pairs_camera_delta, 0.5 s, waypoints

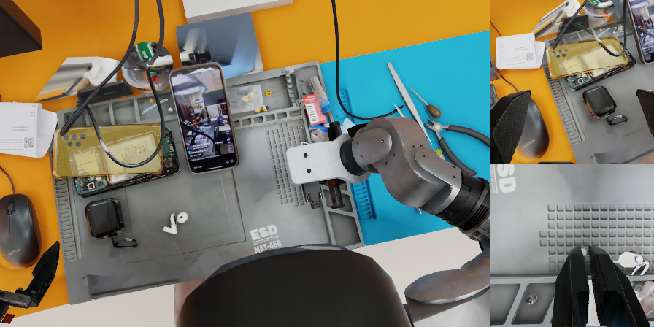R 91 21 673, -48 25 84, -19 -96 18, 5. L -261 89 517, 17 -67 72, 98 17 -7, 82. Camera 698, 0 -18 -98

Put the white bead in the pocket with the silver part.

R: position x=+25 y=+12 z=-9 rotation rx=+0.0 ry=-0.5 rz=-0.1 grip=-5
